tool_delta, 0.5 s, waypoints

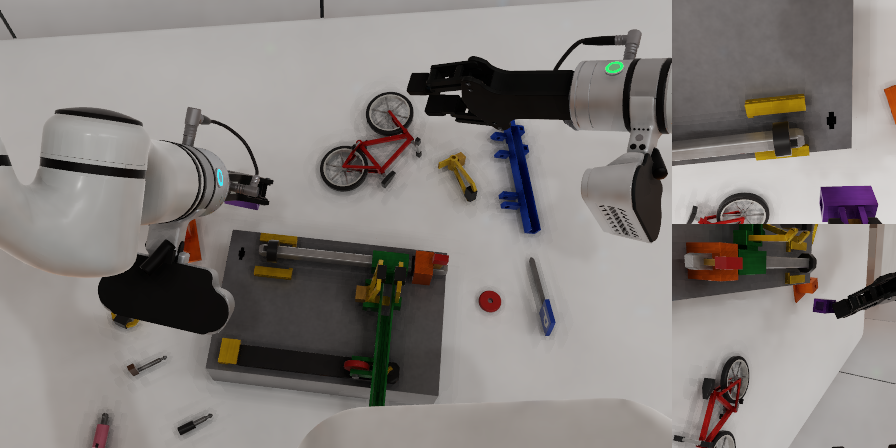R 89 570 400, -81 48 34, -51 -86 0, 32. L -96 649 350, 12 88 47, -97 1 23, 17. Camera 753, 0 91 43, 100 0 0

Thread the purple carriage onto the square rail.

R500500500500500500501 L537502482495500491483
